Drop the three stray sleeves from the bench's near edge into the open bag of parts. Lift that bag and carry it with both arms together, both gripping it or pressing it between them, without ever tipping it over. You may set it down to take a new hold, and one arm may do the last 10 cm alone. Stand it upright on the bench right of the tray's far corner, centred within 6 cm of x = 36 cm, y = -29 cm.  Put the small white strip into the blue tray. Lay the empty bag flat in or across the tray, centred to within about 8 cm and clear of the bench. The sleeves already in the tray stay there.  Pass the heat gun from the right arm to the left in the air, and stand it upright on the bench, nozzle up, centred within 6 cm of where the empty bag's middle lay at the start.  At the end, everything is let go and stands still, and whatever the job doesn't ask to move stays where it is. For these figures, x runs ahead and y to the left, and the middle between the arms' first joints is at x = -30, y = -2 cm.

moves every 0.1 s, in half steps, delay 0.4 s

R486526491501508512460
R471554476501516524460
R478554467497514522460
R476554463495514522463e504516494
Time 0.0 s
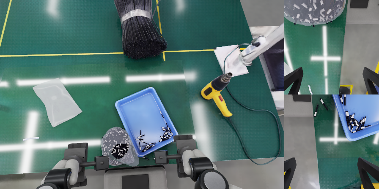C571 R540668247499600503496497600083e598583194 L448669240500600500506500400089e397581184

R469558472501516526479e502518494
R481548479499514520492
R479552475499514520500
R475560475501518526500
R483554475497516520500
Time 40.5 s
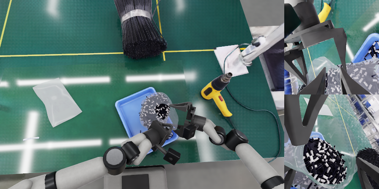C571 R533665287411529536511438578085e594608202 L534661274573560533465575444020e423607216

R536488540504512502490 L534496534504512496490
R545496550504516502490 L540504542502516498490
R534490542506512504490 L534498536502512498490
R536494540504514502490 L536500534502512498490
R544502548504516502490 L542508542502518496490
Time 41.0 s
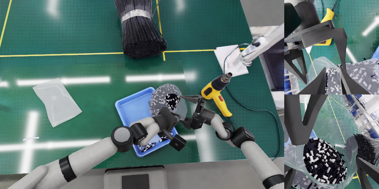C571 R542666296416530546520438576085e593610203 L541661282577559525459575449020e434610221

R534498540504512502490 L534504532502512498490
R534500538504508502490 L537508530502506498490
R542508546504506502490 L546514538502506498490
R532502542506504502490 L542512532
R511494519 L524502509500502498517
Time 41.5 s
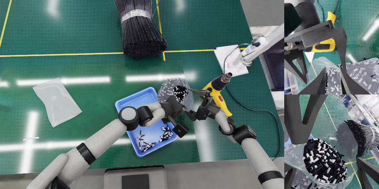C571 R551668305423529556529438572085e589615206 L549664292579559516453576454020e449612226

R502490508 L512492499500504496517
R502486506 L506492500502502498513
R506484506 L504496500
R510484505
R510484507
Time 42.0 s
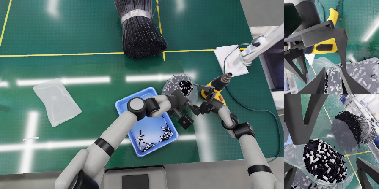C571 R556672311424528558531438572085e583620211 L555666298580558514453576455033e462612228

R506486506
R508488506
R506494502
R504496502 L474484497
R502496502 L448468491
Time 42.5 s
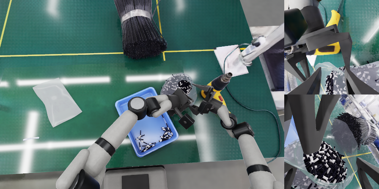C571 R556671312424527559532437571085e583620211 L556666298581558514453576456034e462612228

L426462498
R503506510500508500490 L412478505
R505514520500516500490 L414488496
R503520524498520500490 L418488492
R501522520498518500490 L418488496
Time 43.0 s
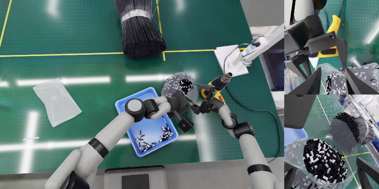C571 R557670312424527559532437570085e583620211 L550660296582556513453578457034e453611227

R499518522500518500490 L418490496
R503520524500520500490 L418494492
R495524520500518502490e492518498 L420496490
R493526520500518502490e490520497 L420494490
R497530518498520502490 L422494490
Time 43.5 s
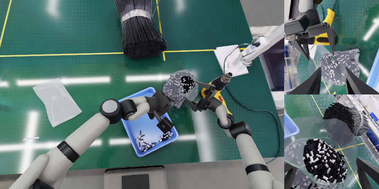C571 R560673318435527571543436564085e582621211 L531657293580558514452577457034e436606224

R496530508498510500490 L422496492
R492524500 L422500490e455494474
R492522496 L423502488e457496472
R494518494 L420504490
R494514496 L421510488
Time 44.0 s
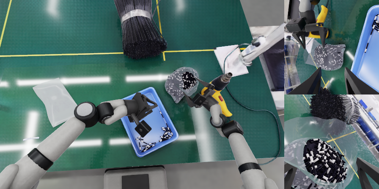C571 R560678323446527580552436557085e580623211 L513657290580558514452576457034e424603218

R494508496 L422506490
R496506496 L422506490
R494508496 L420508492
R496508496 L418510492
R498508496 L418512492
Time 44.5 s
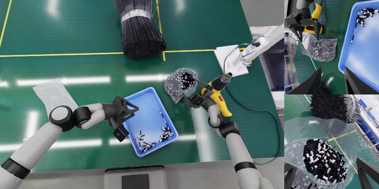C571 R560680323446527580552436557085e578625212 L495658287580558513452576456034e415601212

R498506498 L418510490
R498506498 L424508492
R500504498 L448506495
R500504498 L460506496
L464504494
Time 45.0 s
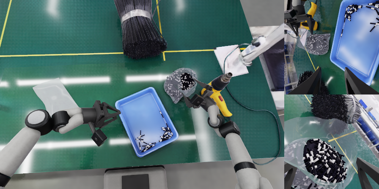C571 R560680323445527580552436557085e578625212 L477660284581557513452577457034e410599208

L458504496
L462504498
L472502499
L478502499
L480502499
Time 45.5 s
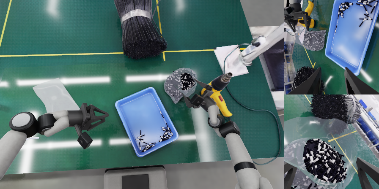C571 R560680323446527580552436557085e578625212 L467661282581558514452577457034e408599206

L480502499
L480500499
L480500499
L480502499
L486502499
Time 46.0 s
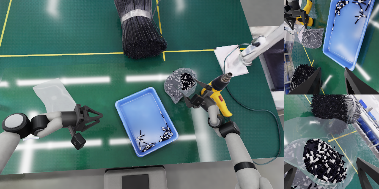C571 R560680323446527580552436557085e578625212 L463662281581558514452577457034e407599205

L490500499
L494498500
L494498500
L494500502
L496498502
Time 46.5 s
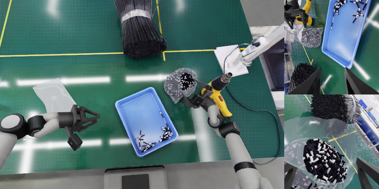C571 R560680323445527580552436557085e578625212 L461662281580558514452577457034e407600204

L496498502
hold
hold
hold
hold
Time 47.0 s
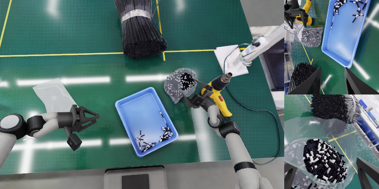C571 R560680323445527580552436557085e578625212 L460662281580558514453577457034e406599203

R500500500500500500514 L472510495495490510489
R500500500500500500506 L442520491491478520489
R500500500500500500505 L425524488489474527494
L424514494491474528500
R513494483 L430510494491474528500
R524488463 L430516490491474526500
R543490452 L429518488491474526500
R557496451496506496500 L429518488489474527500
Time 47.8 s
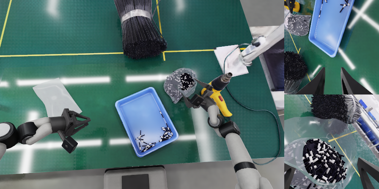C571 R560680323445527580552436557089e580624211 L447667279567571522450565443023e402593198

R560488457494512504500 L431516488489474527500
R558472465491516510500 L432514493491474526500
R555472477489524515500 L430516490491474526500
R551482483487530517500 L431518486489474525500
R543488486487532519500 L433518487489474525500
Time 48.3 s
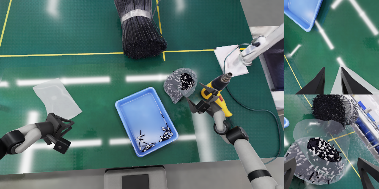C571 R565675314446525580554438556089e589618205 L429673276543586527452547426023e399585191

R539490486487530519500 L434516489489474525500
R543488488487530519500 L434518489489474523500
R545486490487532519500 L435520487489474523500
R544486492487532521500 L435522487489474525500
R544488492487530521500 L435524487489474525500
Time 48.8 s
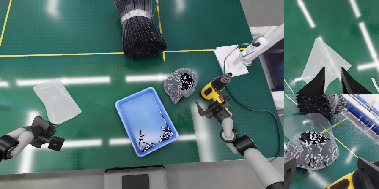C571 R574670310461525589576455546089e596610198 L410679274515595526462530412023e399581188

R545490490487530519500 L436526489489474525500
R545492490485532519500 L440528491489476525500
R542492492485532521500 L442532489489476525500
R542488492487530521500 L441538485487474525500
R542490492487530519500 L445542481487476525500
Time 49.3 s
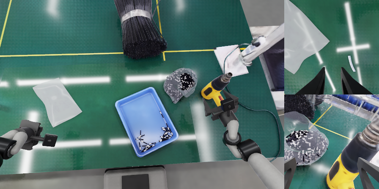C571 R584667308481530593593477527089e599603195 L391684270489598517481515403023e399582189

R539492490489528517500 L455540486487480523500
R526494493491518512500 L474528493491486516500
R514498495496508504500 L484526495496494506500
R508498498 L482522497498498502500
R506500498 L476518497498498504500
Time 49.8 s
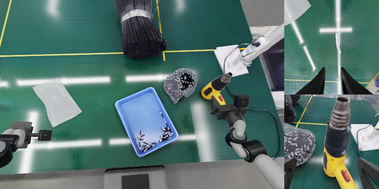C571 R593665306499538592600498503089e600598193 L374691267464593503501503400023e401588194

R506500498 L486516499
R506500498 L496516504
R506500498 L496512504500500500500
R504500498 L494510502
L498510504
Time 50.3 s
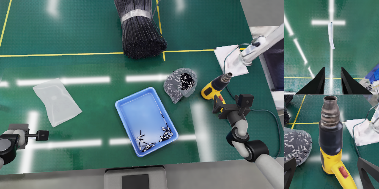C571 R594665306500540592600500500089e601597193 L368696265460592498506500400023e403593197

L498510504
L498510502500500502500
L498506504
L504504504
L506502506
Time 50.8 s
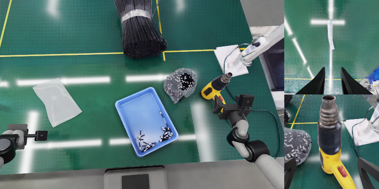C571 R595665306501540592600500499089e601597193 L366698264460592497507500400023e403594198

L506500504
L504500504e496506496
L506502504
L506502500
L496502494
L496500496
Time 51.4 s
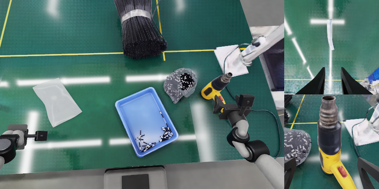C571 R595665306501540592600500499089e601597193 L366699265460591498506501400023e403595199

hold
hold
hold
hold
hold
